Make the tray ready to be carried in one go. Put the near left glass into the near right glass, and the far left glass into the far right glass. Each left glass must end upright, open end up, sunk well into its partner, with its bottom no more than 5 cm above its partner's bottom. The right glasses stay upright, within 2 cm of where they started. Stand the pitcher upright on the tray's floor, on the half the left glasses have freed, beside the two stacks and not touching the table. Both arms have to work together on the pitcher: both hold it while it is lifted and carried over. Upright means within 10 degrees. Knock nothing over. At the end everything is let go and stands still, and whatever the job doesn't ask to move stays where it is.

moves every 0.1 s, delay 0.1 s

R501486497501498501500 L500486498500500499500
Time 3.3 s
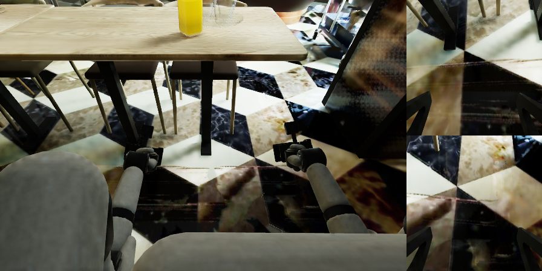C546 R586655383513567573598478502089e576601265 L441657381484567572597524499089e454601265

R502472494503496503500 L500471497500500498500
R503464492504494504500 L502460497500500497500
R507464489503494503500 L499459495499500497500
R506465487503494503500 L500459494499500496500
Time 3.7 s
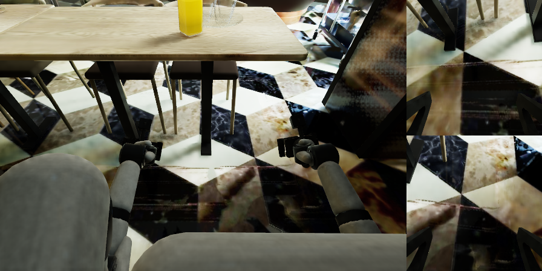C546 R586643381506563577598482507089e580601261 L442647380486569571598522498089e452602263

R505464488504493503500 L500460493499500496500e498500497
R505464489503493503500 L501460494500500497500e499500500
R504465488503494504500 L502460494500500497500
R503462490504494504500 L502460494499500496500
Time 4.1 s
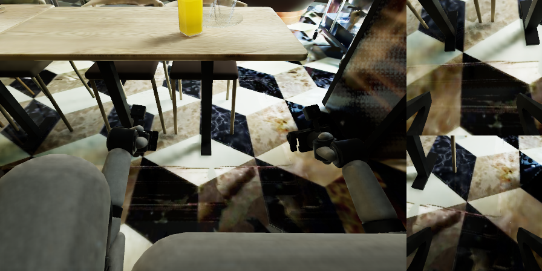C546 R588627377496559581598486515089e587600254 L442631376489571570598517498089e450601263

R503464489503493504500 L501457496500500496500
R503464489503493504500 L501454498501500497500
R504463489504494503500 L501454497501501497500
R502463489503494503500 L502455496500501497500
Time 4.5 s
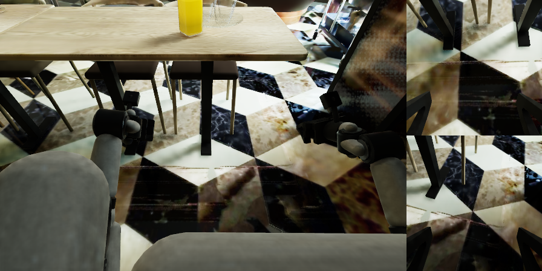C546 R589611373485553584597490523089e591598250 L443617373493573568599512498089e449599265

R502464489503493504500 L501454497500500497500
R502462490504493504500 L502453498501500497500
R502463490504493503500 L502453497501500497500
R501463489503493503500 L499454494499500498500
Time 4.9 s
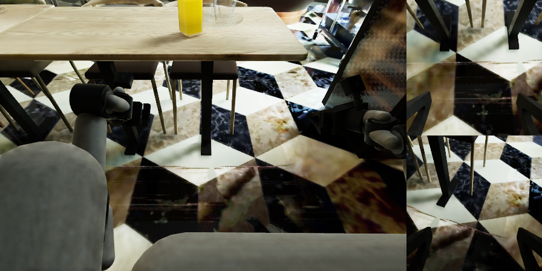C546 R590596369475547585595493532089e595595247 L445601371497574567600506497089e446595270

R503459489503494504500 L495454495502502498500
R501470494503496502500 L498467497499499499500
R500470495503496502500e506465488 L501467497500501499500
R500482495501497502500e505465487 L502475497498499499500
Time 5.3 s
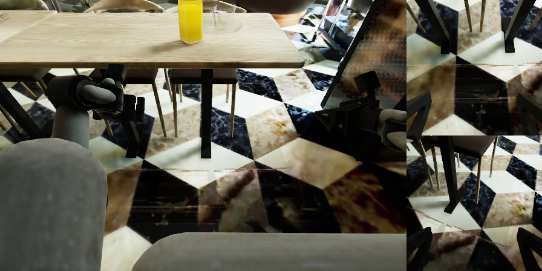C546 R590592364466542584592495539089e596596242 L443597367499574568600504497089e441593269

R506472494502497502500 L501470496500500498500
R505480496 L500477496498498499500
R505472494502497502500 L501470495500500498500
R502480495501497502500 L500475496498499499500
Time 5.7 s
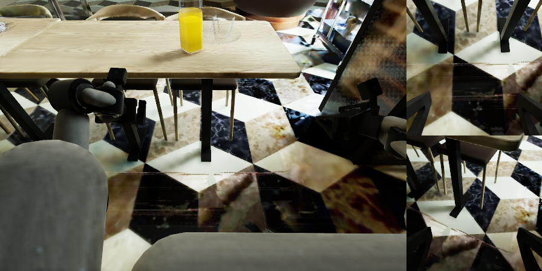C546 R591593363462539584590497543089e597594239 L444598367501575566600501496089e441593269

R504471494503496502500 L501469496500500498500
R503480495501497502500 L500475497499498499500
R505472494502497502500 L500470495498498499500
R504463491503495503500e504465491 L500462494501502497500
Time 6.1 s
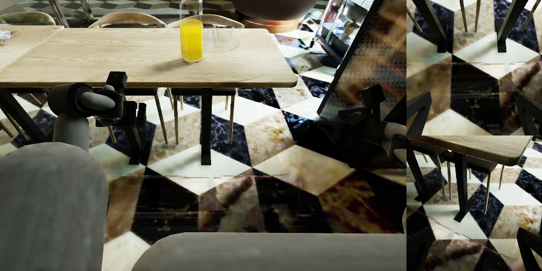C546 R592595363455536582587498549089e599593238 L445599366502576565600499498089e444593268

R504471494503497502500e503465491 L502468495498500498500
R504471494502496502500 L498467496500500499500
R502483495500497502500 L501476496497498499500
R505471494503497502500 L501470496500500499500
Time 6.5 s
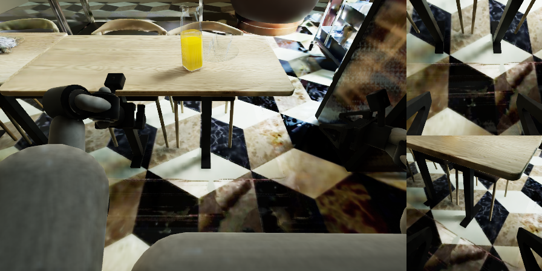C545 R592595363450531581585499553089e598594237 L444600367506575566600496496089e442594269

R502478495502498502500 L500475496497498500500
R504472493502497502500 L501470495500500498500
R503479495501498502500 L501476496498498499500
R504471494503497503500 L501470496500500498500
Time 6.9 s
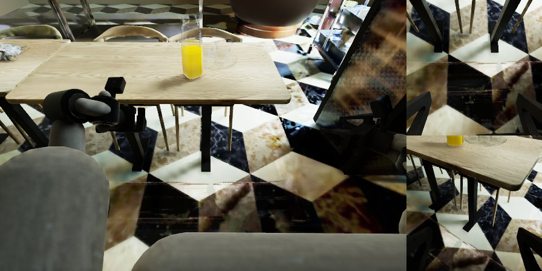C545 R598596363446528579582499557089e602593238 L449601368507576565600494497089e448594270

R503479496502498503500 L501475497498499498500
R504472494502496503500 L502469496500500498500
R503479495501497502500 L500476496498498499500
R505470494503497502500 L500470495500500498500
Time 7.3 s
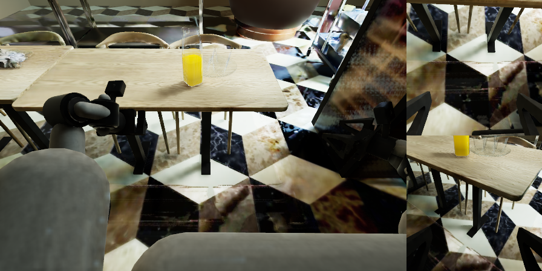C546 R593601354442524578580500560089e596595230 L445605361509577564600492496089e443597263

R503478495502498502500 L501476497498499499500
R504471493502497503500 L501469496498499499500
R504463491503495504500 L500461495501501497500
R504471494503497502500 L502470495498499498500
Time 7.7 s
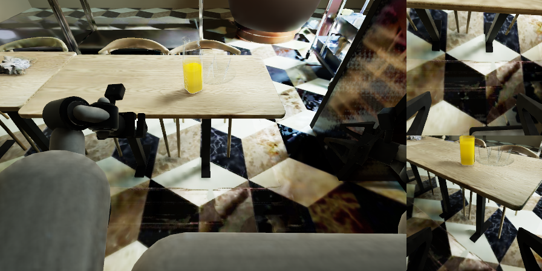C546 R595601352437520575576501564089e597595229 L446606358511577563599489496089e444597261

R505472495503497502500 L499470496499500500500
R502482496501498502500 L501479496497499499500
R503475495502498502500 L502473495497499498500
R501481496501498502500 L499480496
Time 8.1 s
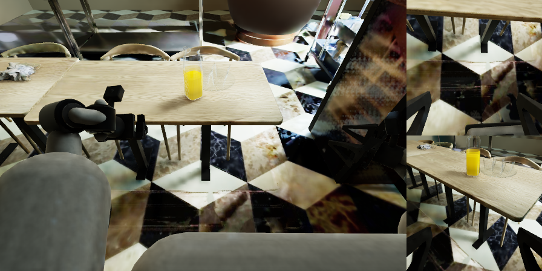C545 R596600351434515574575500567089e594593230 L447605361514577562599486495089e443595264

R502489498 L501487498
R501495499e500497500 L499493500e500498500
R501497500e501504499 L500497500e500504500
Re501506499 Le500506500
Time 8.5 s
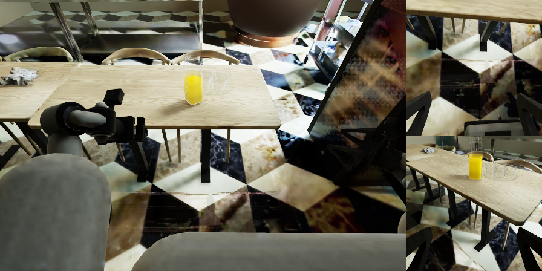C546 R595609346433515573574501567089e593600226 L445613356514578561599486495089e442602259

Re501506499 Le500506500
Re501506499 Le499507500
Re501506499 Le499507500
Re501506499 Le498507500
Re501506499 Le498507500
Re502506499 Le498506500
Re502506499 Le498506500
B505501500
B510503500
B514504500
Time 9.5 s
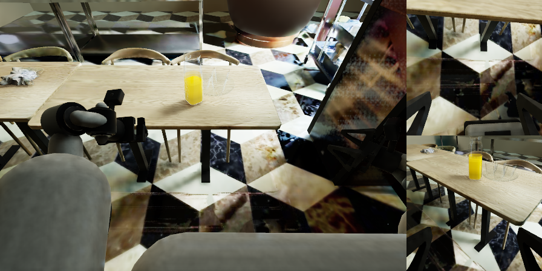C546 R596609347433514573574501567089e593600227 L445614357514578561599486496089e442602260

B518505500
B518505500
B519505500
B519505500
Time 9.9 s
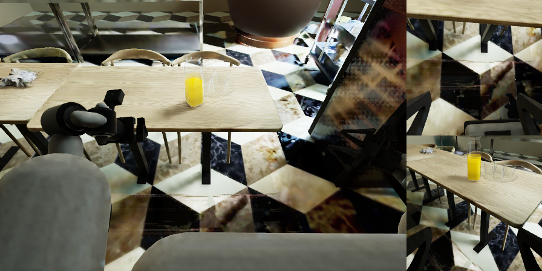C545 R594606352432514572573501568089e592596232 L443610360513578561599486497089e441599263

B519505500
B518505500
B518505500
B518506500
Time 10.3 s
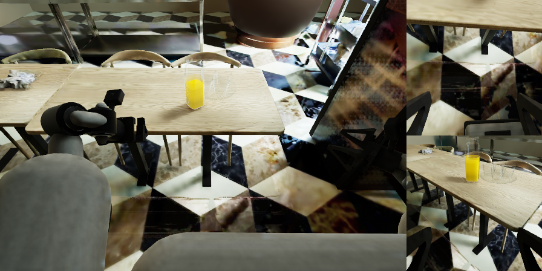C546 R597608351433514572573501568089e595598231 L446612359513578561599486497089e444601262

B518506500
B519506500
B519505500
B519505500
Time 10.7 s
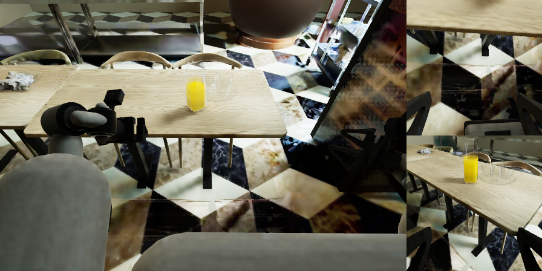C546 R594607351433514573574501567089e592598231 L444612360514578561599486496089e441601263

B519505500
B518505500
B518505500
B518505500
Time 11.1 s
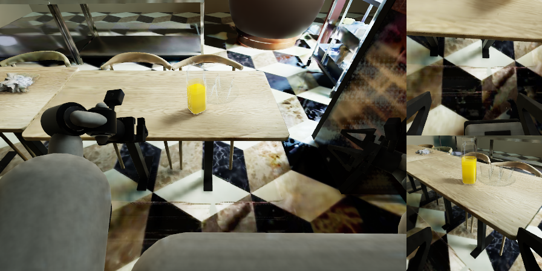C546 R596606356432514572573501568089e595597236 L445611364513578561599486497089e444599267

B518506500
B519506500
B519506500
B519505500
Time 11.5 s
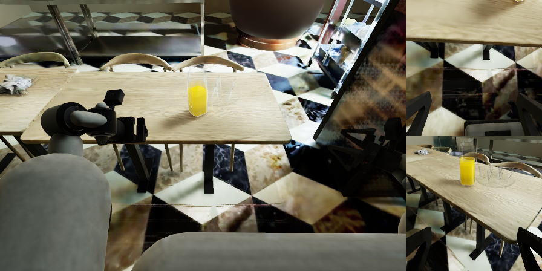C546 R596611356433514573573501568089e595601235 L446615365513578561599486497089e444604267

B519505500
B518505500
B518505500
B518505500
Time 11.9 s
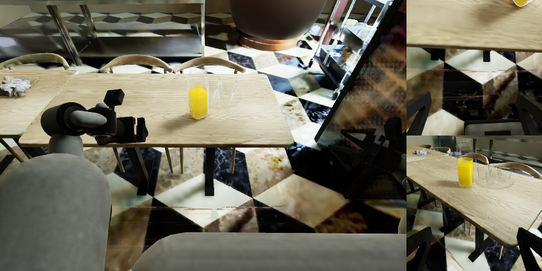C546 R594606353432514572573501568089e593597233 L444611361513578561599486497089e442600264

B519505500
B519506500
B519506500
B519506500
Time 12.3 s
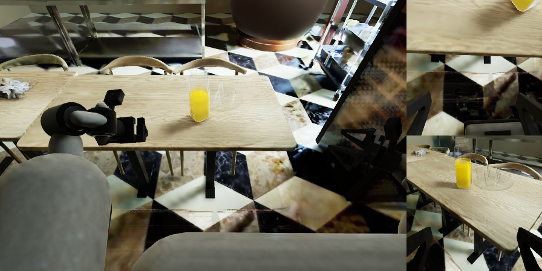C546 R598606351433514572573501568089e596597231 L447610359513578561599486497089e445599262

B518505500
B518505500
B518505500
B518505500
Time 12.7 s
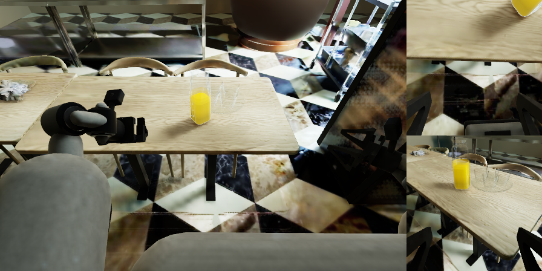C546 R596607350432514572573501569089e596597230 L446611357513578561599486498089e445600260

B519506500
B519506500
B519506500
B519505500
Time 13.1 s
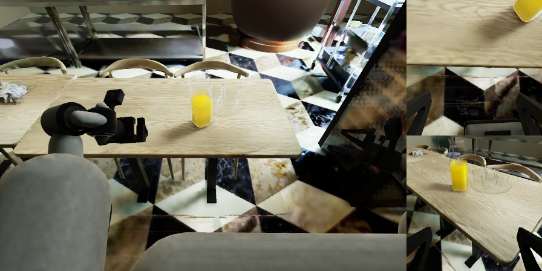C546 R596610351433514573573501568089e595601231 L446615360513578561599486497089e444603263

B518505500
B518505500
B518505500
B518505500
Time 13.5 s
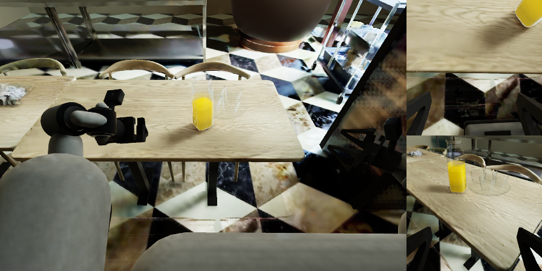C546 R595607351432514572573501568089e594597231 L445611358513578561599486497089e444600261

B519505500
B519505500
B519506500
B519506500
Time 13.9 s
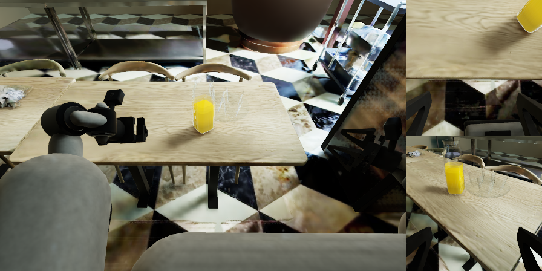C546 R598608351433514573574501568089e596599231 L448612360514578561599486496089e445601263

B518506500
B518505500
B518505500
B518505500
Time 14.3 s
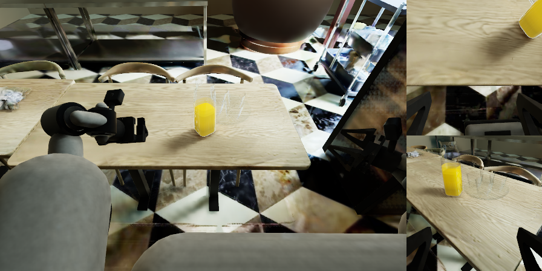C546 R597608349432514572573501568089e596598229 L447612357513578561599486497089e445601260

B519505500
B519505500
B519505500
B519506500
